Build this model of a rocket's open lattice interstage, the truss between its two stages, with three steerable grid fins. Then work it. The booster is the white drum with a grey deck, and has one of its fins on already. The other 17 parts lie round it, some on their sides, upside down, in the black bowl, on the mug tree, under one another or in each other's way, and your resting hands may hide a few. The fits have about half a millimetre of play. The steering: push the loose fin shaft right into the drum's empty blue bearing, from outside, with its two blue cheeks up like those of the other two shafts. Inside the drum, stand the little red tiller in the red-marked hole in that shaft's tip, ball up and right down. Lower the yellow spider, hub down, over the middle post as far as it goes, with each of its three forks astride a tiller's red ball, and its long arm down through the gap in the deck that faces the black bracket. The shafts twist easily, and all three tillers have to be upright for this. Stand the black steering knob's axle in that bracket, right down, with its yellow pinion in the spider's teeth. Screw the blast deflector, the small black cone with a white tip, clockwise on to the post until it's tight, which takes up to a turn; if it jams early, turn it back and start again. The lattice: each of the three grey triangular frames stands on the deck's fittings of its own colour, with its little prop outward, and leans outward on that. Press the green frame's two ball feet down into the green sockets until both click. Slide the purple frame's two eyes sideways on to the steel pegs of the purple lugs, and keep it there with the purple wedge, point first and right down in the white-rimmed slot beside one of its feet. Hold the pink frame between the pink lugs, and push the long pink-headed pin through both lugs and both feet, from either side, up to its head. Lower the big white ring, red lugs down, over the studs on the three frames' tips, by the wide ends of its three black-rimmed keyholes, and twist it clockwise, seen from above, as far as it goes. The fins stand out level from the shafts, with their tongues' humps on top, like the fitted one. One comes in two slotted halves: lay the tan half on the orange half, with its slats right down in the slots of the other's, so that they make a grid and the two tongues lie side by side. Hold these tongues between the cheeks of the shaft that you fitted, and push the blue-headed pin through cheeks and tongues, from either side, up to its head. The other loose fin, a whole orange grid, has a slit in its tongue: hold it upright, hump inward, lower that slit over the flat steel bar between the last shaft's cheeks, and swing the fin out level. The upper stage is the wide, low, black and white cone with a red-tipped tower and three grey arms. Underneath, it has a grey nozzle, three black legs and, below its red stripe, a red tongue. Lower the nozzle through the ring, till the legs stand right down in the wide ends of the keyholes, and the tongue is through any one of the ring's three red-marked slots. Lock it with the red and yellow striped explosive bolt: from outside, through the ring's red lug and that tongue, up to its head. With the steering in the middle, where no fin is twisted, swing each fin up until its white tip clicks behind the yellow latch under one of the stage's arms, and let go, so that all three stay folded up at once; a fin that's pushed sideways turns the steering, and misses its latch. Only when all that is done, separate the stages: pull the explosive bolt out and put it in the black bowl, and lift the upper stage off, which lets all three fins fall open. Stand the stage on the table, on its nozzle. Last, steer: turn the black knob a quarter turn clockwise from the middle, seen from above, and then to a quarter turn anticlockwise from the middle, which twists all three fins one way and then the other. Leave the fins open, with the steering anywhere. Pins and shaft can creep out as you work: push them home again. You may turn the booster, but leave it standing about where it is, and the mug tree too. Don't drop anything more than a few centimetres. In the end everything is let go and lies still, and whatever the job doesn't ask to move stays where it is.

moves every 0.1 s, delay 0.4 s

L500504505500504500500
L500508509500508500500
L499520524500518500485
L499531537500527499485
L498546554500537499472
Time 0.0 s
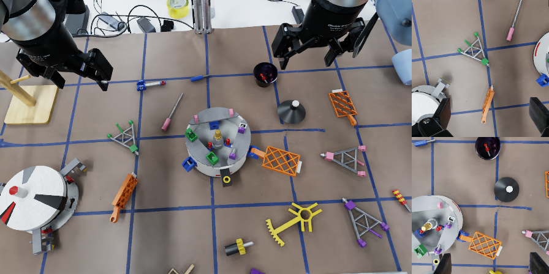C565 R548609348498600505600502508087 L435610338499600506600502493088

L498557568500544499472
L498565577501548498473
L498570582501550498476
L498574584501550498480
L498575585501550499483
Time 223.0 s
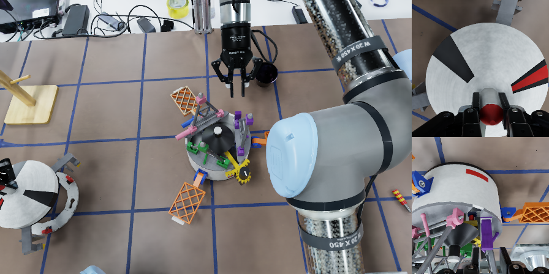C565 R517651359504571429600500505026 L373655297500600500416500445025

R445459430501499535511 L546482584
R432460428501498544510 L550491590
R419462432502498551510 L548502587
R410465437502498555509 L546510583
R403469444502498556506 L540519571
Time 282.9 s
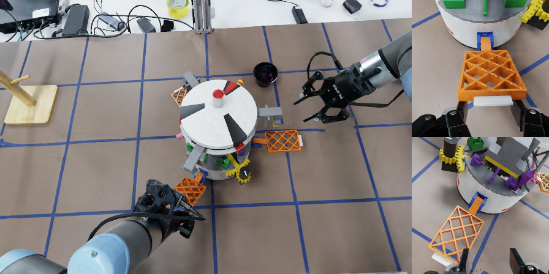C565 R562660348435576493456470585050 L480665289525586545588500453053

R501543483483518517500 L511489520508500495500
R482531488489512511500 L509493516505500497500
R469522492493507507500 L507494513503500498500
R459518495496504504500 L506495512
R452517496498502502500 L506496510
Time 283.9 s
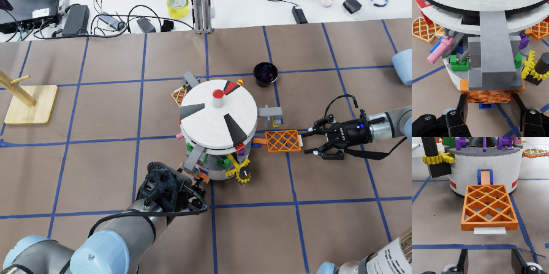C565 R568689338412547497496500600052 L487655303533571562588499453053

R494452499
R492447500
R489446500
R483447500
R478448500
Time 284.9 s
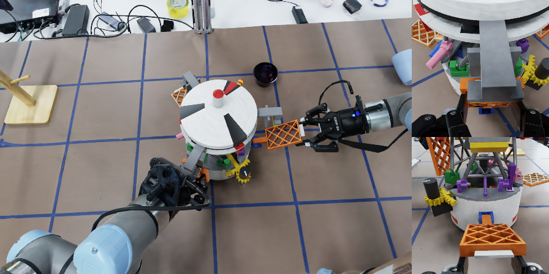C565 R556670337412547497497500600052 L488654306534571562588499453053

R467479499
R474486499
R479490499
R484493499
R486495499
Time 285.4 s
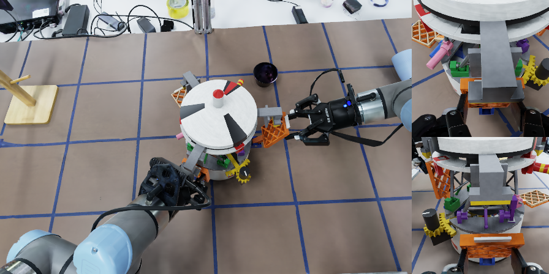C565 R546658337412547497497500600052 L488654306534571562588499453053

R488496499
R488497499
R490497499
R491497499
R493498499
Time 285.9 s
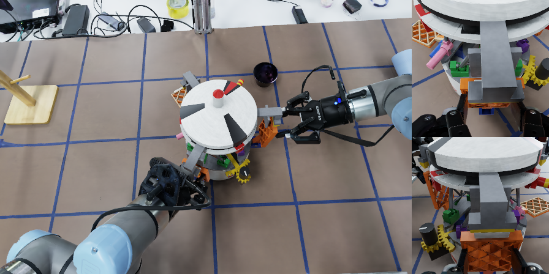C565 R540655337412547497497500600052 L488654306534571562588499453053

R495498499
R497499499
R498499499
R498499499
hold
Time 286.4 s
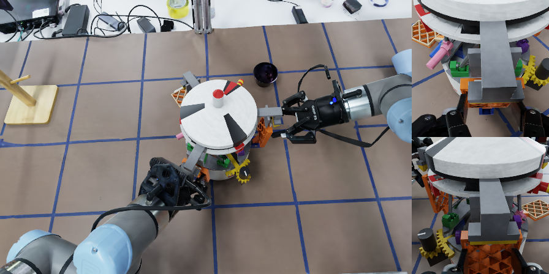C565 R537655337412547497497500600052 L488654306534571562588499453053

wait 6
R507498501 L497495495
R513495501 L495490490
R524490501 L490482481
R533486501 L486476475
R540483502501499499500 L483471473500502500500
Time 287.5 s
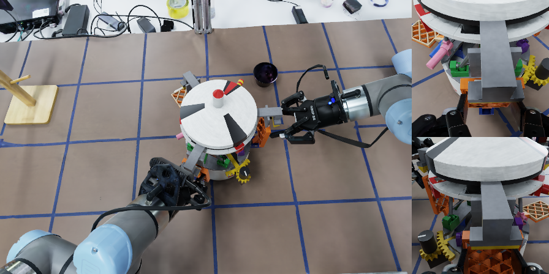C565 R536654337412547497497500600052 L488654306534571562588499453053

R544480502502498498500 L482467474500504501500
R542478504504494494500 L481462485500510501500
R538476506506490490500 L481458496501517502500
R527473512511482482489 L482455517501527504500
R516470516515476476489 L482452534501536504500
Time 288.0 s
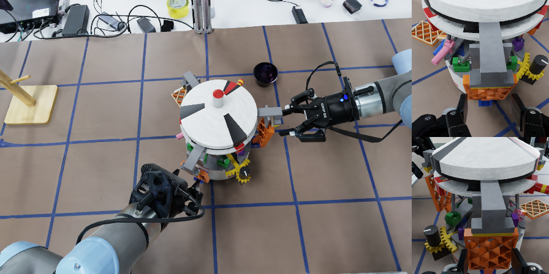C565 R543652337412547497496500600052 L485648300534571562588499452053

R501468522519469469481 L483456553501543505500
R488467527522464464482 L483460567501547505500
R477467531524461460485 L483470581501551505500
R469468534526459459486 L483479591501554505500
R463468536526459458493 L484492599501556505500
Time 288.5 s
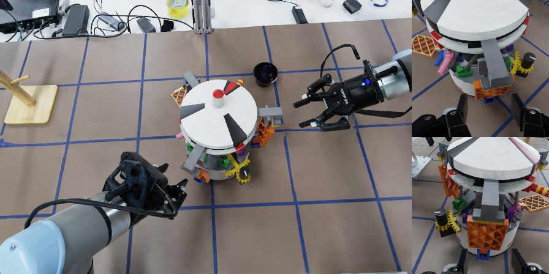C565 R553644340420559490482493598048 L480637301544573553576502435053

R459468537527458458494 L484503603501556506500
R459470536525461460500 L485517605501556506500
R459471534524463462500 L486527604500555506500
R465476529519471470500 L487539602500554506500
R472481523515477477500 L489548599500553506500
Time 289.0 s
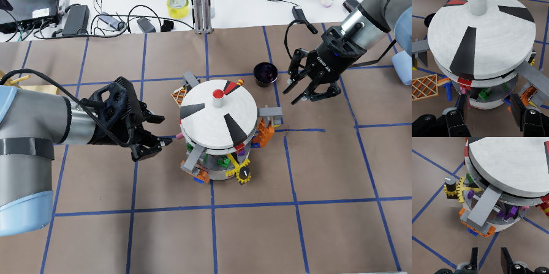C565 R547636347452586482444485582029 L475629322559576527536505407053

R481487516509486486500 L490557594500551505500
R488492510505491492500 L491564590500549505500
R494496506503496496500 L493572584499546505500
R497498503501498498500 L494578579499545505500
R499500502 L497585570499541505500
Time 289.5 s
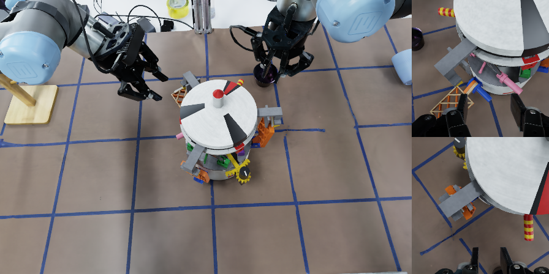C565 R535627357494600496414497551028 L470636356558581489474506404053

L498590563500539505500
L502589547500531504500
L505586535500525503500
L509576515500517502500
L512566500500510502500
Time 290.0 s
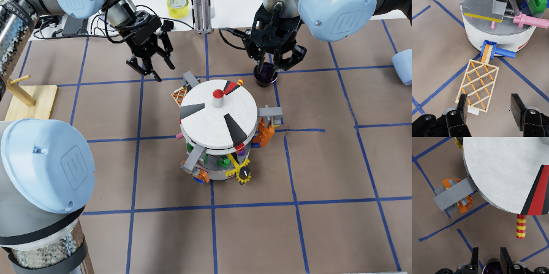C565 R533626358499600499411499546028 L467654380544583466435503424053

L515556487500506501500
L516549480
L514533480
L511515483
L507492489
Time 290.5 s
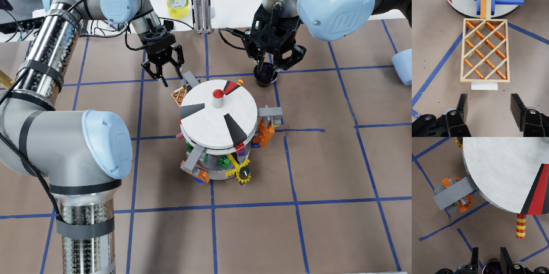C565 R533626359499600499411500546028 L468679391530585456417501445053

L504474494
L503459496
L503451495499500499500
L505446492497500498500
L507445489495500497500
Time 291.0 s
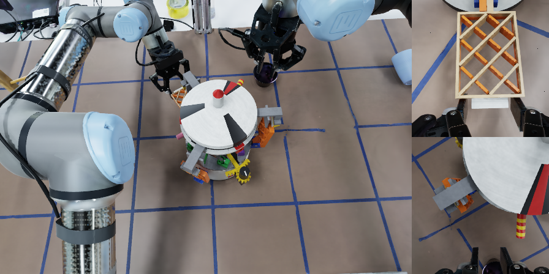C565 R533626358499600499411500546028 L472689386528585455415500447053

L510446483493500496500
L513448479492500495500
L516451473491500495500
L519454470491500494500
L521459466491500494500
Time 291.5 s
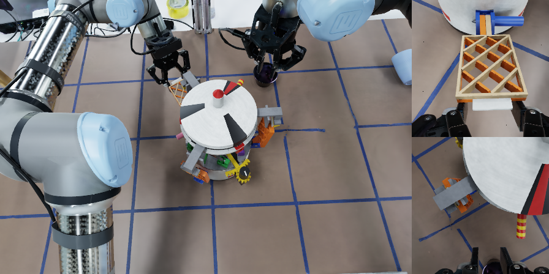C565 R533626358499600499411500546028 L473677384529584454415500447053

L522464464491500494500
L520472467492500495500
L518479471493500496500
L514486477495500497500
L511490482497500498500
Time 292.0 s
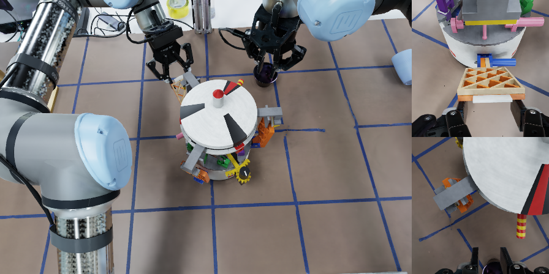C565 R533626358499600499411500546028 L478662376534577446415500447053

L509493486
L507495488
L506496490
L506496491
L505497492
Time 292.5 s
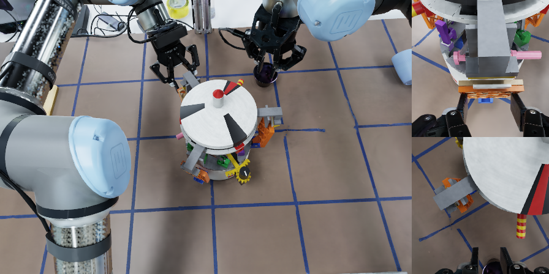C565 R533626358499600499411500546028 L483656368537572441415500447053

L505497493
L504498495
L503498497
L502499498
hold
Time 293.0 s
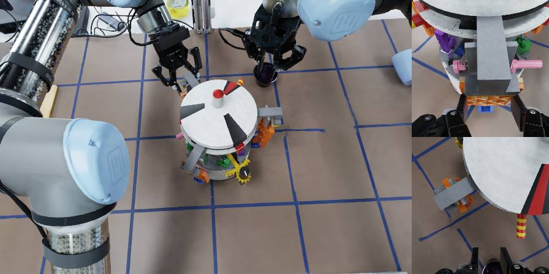C565 R533626358499600499411500546028 L485654365538571440415500447053

hold
hold
hold
R494499502 L497495505
R488499503 L494490510
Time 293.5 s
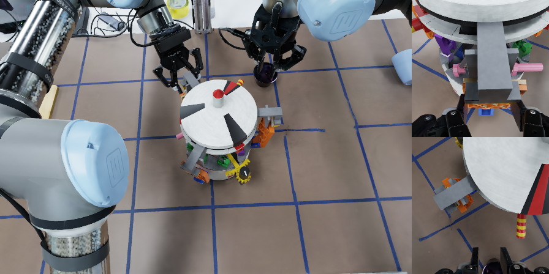C565 R533626358499600499411500546028 L486654364538571440415500447053

R474499507 L489482518
R461500510 L484478525
R457504511 L482476527501501500500
R457508511 L481475527503503501500
R466518509 L481476524508506503500
R476526506 L481476521512508504500
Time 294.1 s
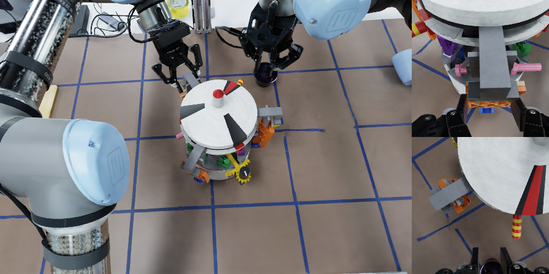C565 R530626359499600500411500546028 L485651366538571441415501447053

R485533504 L479473517521514507500
R492538502 L477469514528518509500
R496538500 L476462509537524511500
R498535500 L475458504543528513500
R499525499 L473456498546529514494
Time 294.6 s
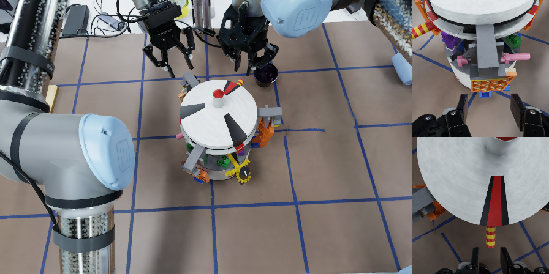C565 R519629362499600500411500546028 L480643373534575444413502450053

R499517499 L471456493546529514494
R499510499 L468461490538524512493
R499506499 L466465487530519509490
R499504500 L457476488519512506500
R499503500 L450486489511507504500
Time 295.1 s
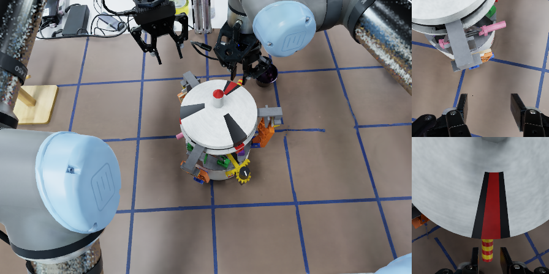C565 R518638362499600500411500546028 L473633376513595471403505475053

L451496493506503502500
L455503496503501501500
L468505498
L479504499
L488503500
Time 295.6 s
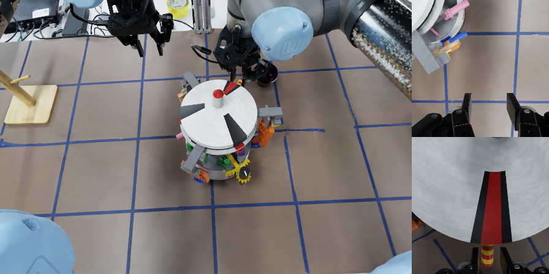C565 R517640362499600499411500546028 L462623372501600498400501494044

L493502500
L496501500
L497501500
L498501500
hold
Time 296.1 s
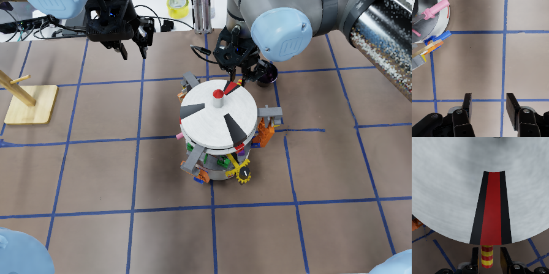C565 R517641362499600499411500546028 L453624371500600500400500495043

hold
hold
hold
hold
R501503499498501501500
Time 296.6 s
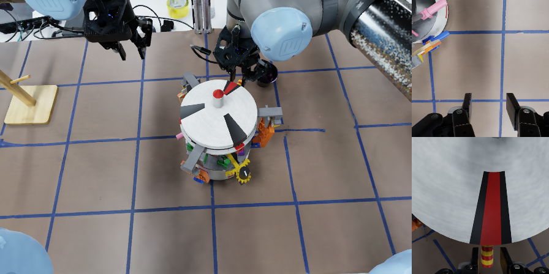C565 R517641362499600499411500546028 L452624371500600500400500495043

R502507499496501502500
R502512499496501502500
R502517499496501502500
R501518500497501501500
R501517499
R500513500
R500509500
R500506500500500500472
R500504500500500500472
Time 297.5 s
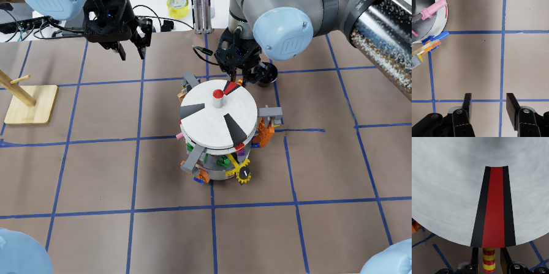C565 R518643362498600496411500547028 L452624371500600500400500495043

R500503500500500500472
R500502500
R500502500500500500485
R500502500500500500485
R500501500500500500485
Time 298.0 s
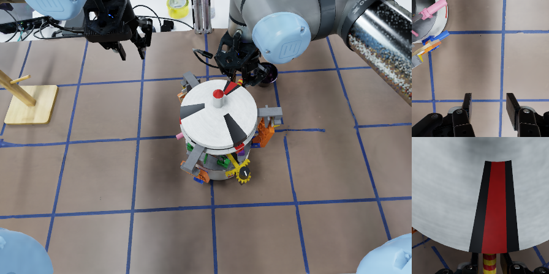C565 R518646362498600496412500547021 L452624371500600500400500495043

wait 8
R502500502
R503500504
R505500508
R507500511
R508500512
R509499514
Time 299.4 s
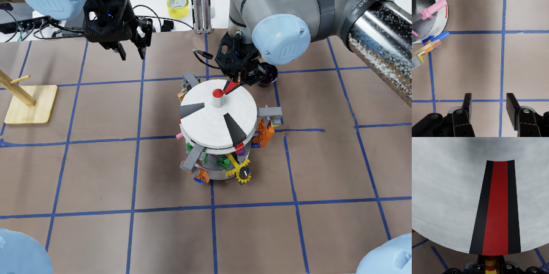C565 R518646362498600496412500547014 L452624371500600500400500495043

R509499514
R509499515
R509498515
R508498514
R505498510
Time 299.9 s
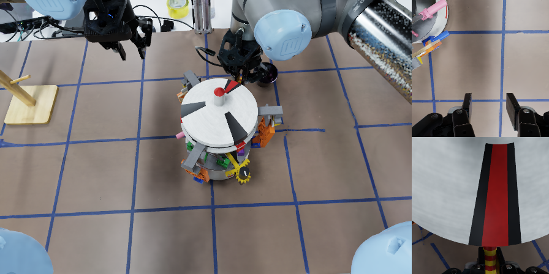C565 R519647364497600495412500547014 L452624371500600500400500495043

R503498507
R502498504
R501498502
R501498501
R501498501
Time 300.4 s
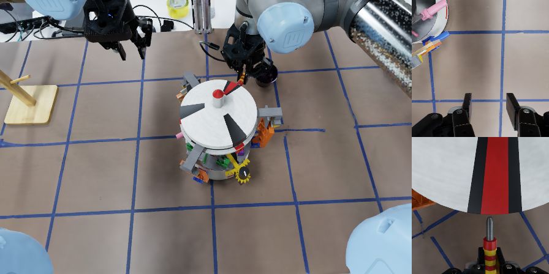C565 R521647369498600495412500547014 L452624371500600500400500495043

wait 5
R499503505501499501490 L505496497500502500500
R498507511502497502490 L510493493500504500500
R502514527509491505490 L524482483500509500500
R506521541515485507490 L537472474500513500500
R517526558525476508490 L551461463500518500500
R526530570533468509490 L562453455500520500500
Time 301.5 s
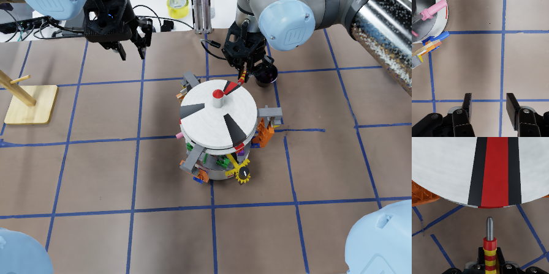C565 R522646370498600496411500547014 L452624371500600500400500495043

R536530577540463506490 L570449449500522500500
R542530579544460502490 L574447445500523500500
R547530575547460496490 L577448443500523500500
R549531569548461492490 L578449441501524500500
R546533554543467489490 L576458443501523500500
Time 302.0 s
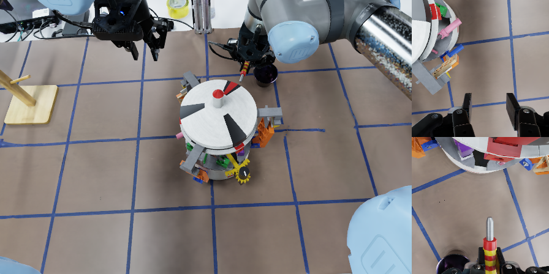C565 R525652384489598513405485528014 L464616363500600499400500509043

R542535541538472487490 L572465445501522500500
R533536524528480489490 L561482453501518500500
R526538511520486491490 L550496461500514500500
R517538502512491494490 L536512472500510500500
R511537497507495497490 L525525480500506500500
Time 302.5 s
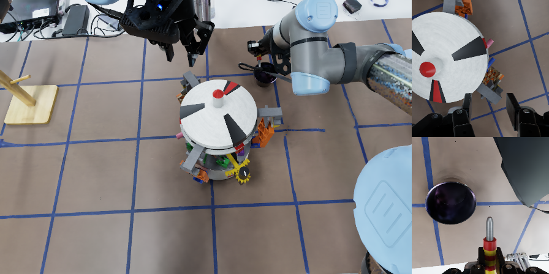C565 R538662407477583550403485480014 L488602347500600499405500533043

R506534496504497499490 L515530488500504500500
R503531497 L508531493
R501523498 L504523496
R500516498 L502514498
R500509499 L501507498
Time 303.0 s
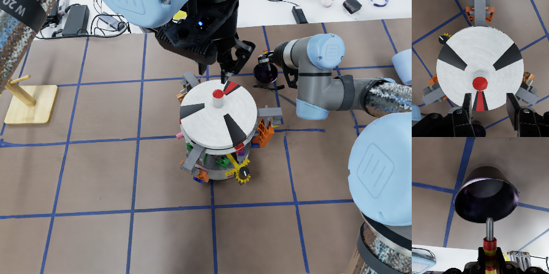C565 R545673411475573563406499465014 L502602337500600499411500546043

R500505499 L500503499
R500503499
R500502499
R500502499
hold
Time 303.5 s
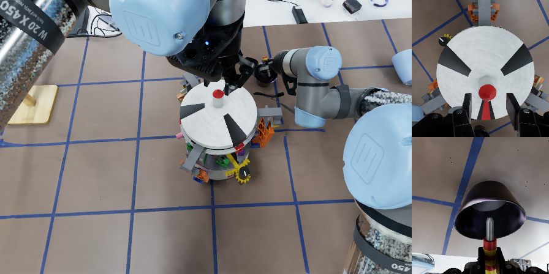C565 R546679410474572564407499464014 L504609336500600499412500547043

hold
hold
hold
hold
R500504500
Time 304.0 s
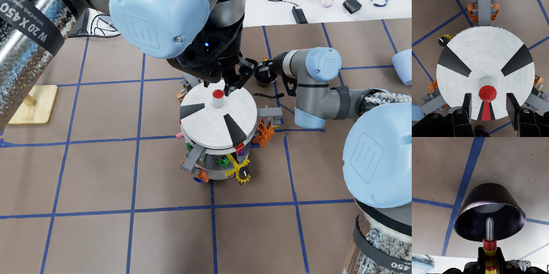C565 R546679410474572564407499464014 L504609336500600499412500547043

R499509499
R499515499
R499520498
R499522498
R499522498
R499519499
R499516499
R499512500
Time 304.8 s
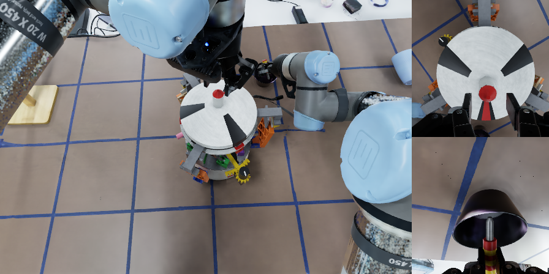C565 R546682410474572564407499464014 L504609335500600499412500547043

R499510500
R499507500
R499504500
R499502500
hold
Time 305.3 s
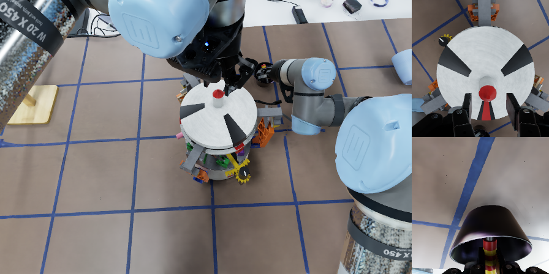C565 R546688410474572564407499464014 L504609335500600499412500547043

hold
hold
R500500500501500500514
R500500500501500500506
R500500500501500500506
R500500499500500500506
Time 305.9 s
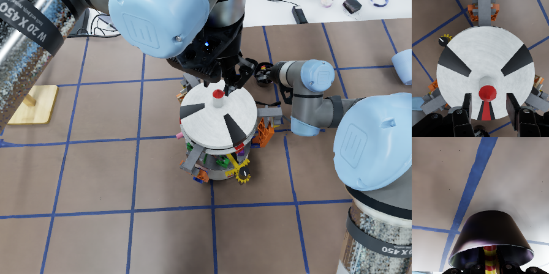C565 R545690410474572564407499464014 L504609335500600499412500547043

hold
hold
hold
hold
hold
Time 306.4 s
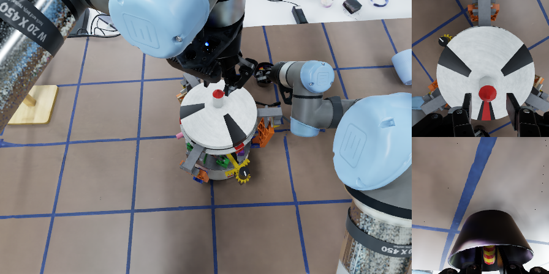C565 R545690410474572565407500464020 L504609335500600499412500547043

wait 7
R500493501 L500506499
R500487501 L500512499
R500476501 L500519499
R500467500 L500524499
R500465500 L500527499
R500465500 L500529499
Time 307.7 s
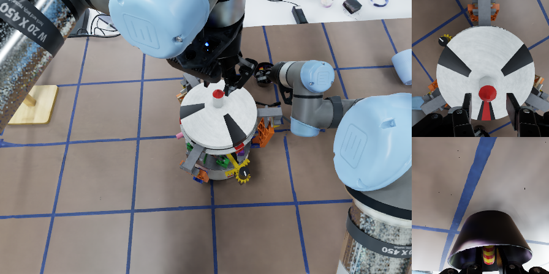C565 R545689409474572564407499464020 L504609336500600499412500547043

R500474500 L500525499
R500483500 L500521499
R500491500 L500514500
R500496500 L500508500
L500504500501500500460
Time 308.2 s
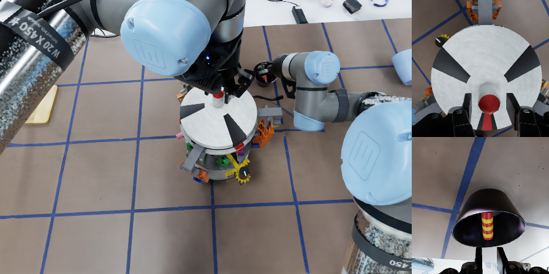C565 R545680410474572564407499464020 L504617335500600499412500547043

L500501500501500500460
L500500499500500500460
hold
L500499499500500500470
L500499499500500500474
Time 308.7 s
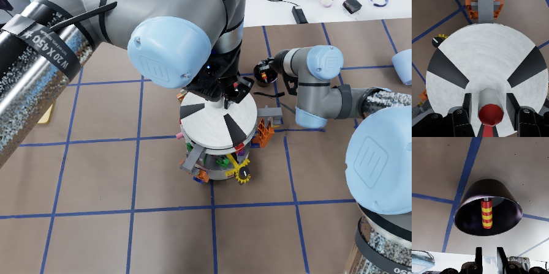C565 R545677410474572564407499464020 L504621335500600499412500547043

L500499500500500500474
L500499500500500500474
hold
hold
hold
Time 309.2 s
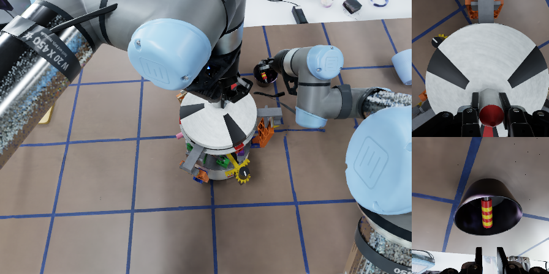C565 R545677410474572564407500464020 L504621335500600500412500547027

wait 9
L500498500
L500495500
L500491500
L500488500
L500481500
L500474500
L500468500
L500464499
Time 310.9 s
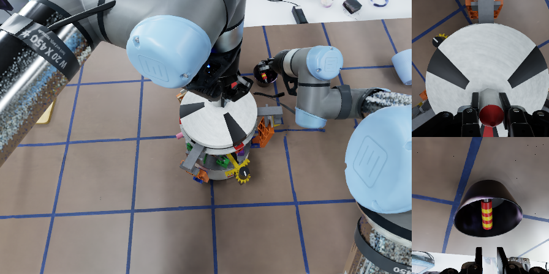C565 R545677410474572564407499464020 L504620335500600500412500547027

L500464499
L500466499
L500475499
L500484499
L500491499
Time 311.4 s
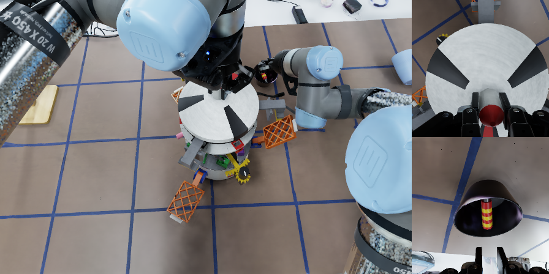C565 R545677410474572564407499464020 L504613335500600500412500547027

L500496500
hold
hold
hold
hold
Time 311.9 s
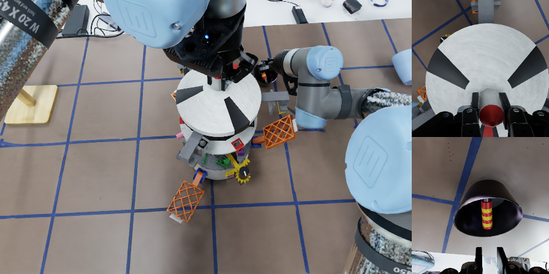C565 R545677410474572564407499464020 L504605335500600500412500547027

hold
R507496500 L493498500500498500490
R515493500 L487495501500496500490
R528487501 L466491504500490500490
R540482501 L447486507500486500490
R548479501 L426486510500481500490
